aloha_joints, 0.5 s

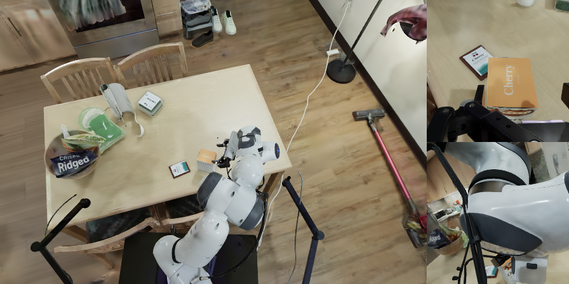R joints -48 32 19 -113 48 117 40, 556 -115 173, 23 78 -58, 96 -27 2, 88. Camera -102 -100 1589, 46 0 -89, 0 -100 1
[-0.843, 0.565, 0.339, -1.978, 0.839, 2.048, 0.696, 0.99]

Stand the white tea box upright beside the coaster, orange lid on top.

[-0.845, 0.523, 0.339, -2.012, 0.818, 2.047, 0.732, 1.00]
